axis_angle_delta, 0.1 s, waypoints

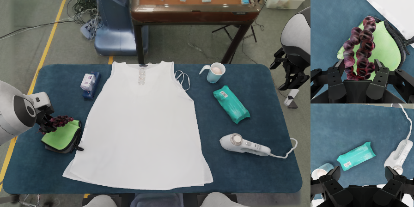R 466 -444 306, -5 -1 -100, -100 -2 5, 85. L 381 496 91, -3 0 -100, -86 -51 3, 55. Camera 151 3 837, 39 0 -92, -2 -100 -1

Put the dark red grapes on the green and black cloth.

right position: 0.0 0.0 0.0; rotation: -0.64 0.09 -0.76 0.3
left position: -3.3 -1.1 -0.6; rotation: -0.10 -0.86 -0.51 1.7; gripper: 1.5
